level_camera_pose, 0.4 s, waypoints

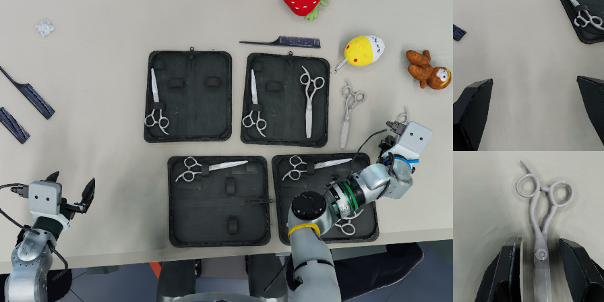R 410 834 186, 41 69 60, 87 -10 -48, 34. L -292 753 89, 14 54 83, 99 0 -17, 70. Camera 845, 2 98 19, 100 -2 0
R603709296541569560587490452034 L427688272514554583599500483070

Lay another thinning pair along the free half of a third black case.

R602709296540569560587490452000 L427689272514554583599500483070
